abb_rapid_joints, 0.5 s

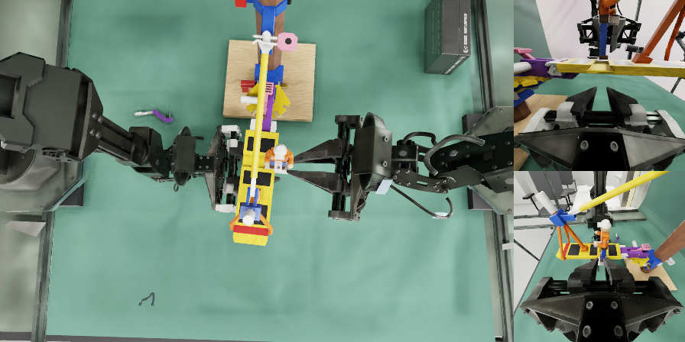R joints 14 -6 49 41 -27 -30, -38 -32 169, 9 92 -37, 100 -10 0, 11. L joints -4 38 46 -1 -91 -1, -29 3 86, -4 -99 12, -100 4 2, 21. Camera -154 8 795, 17 3 -98, 1 -100 -3
T_ROB_R: MoveAbsJ [13.7,-6.2,48.9,41.3,-26.6,-30.3], vmax, fine, tool0;
T_ROB_R: g_MoveTo 11.4;
T_ROB_L: MoveAbsJ [-4.0,38.3,46.1,-0.7,-90.9,-1.1], vmax, fine, tool0;
T_ROB_L: g_MoveTo 21.0;

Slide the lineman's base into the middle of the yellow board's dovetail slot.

T_ROB_R: MoveAbsJ [12.9,-5.9,50.0,39.3,-26.5,-28.5], vmax, fine, tool0;
T_ROB_R: g_MoveTo 0.6;
T_ROB_L: g_MoveTo 21.5;
